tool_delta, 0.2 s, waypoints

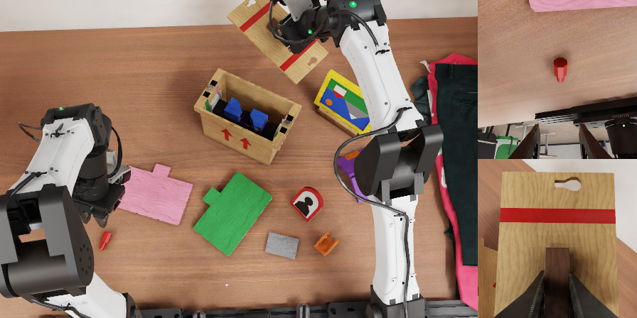R 87 699 557, -51 74 44, 68 3 73, 18. L -289 799 173, -17 87 -47, 95 1 -31, 32. Camera 896, 0 93 36, 100 0 0

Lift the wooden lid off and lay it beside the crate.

R462490557505488492485 L500500500500500500501
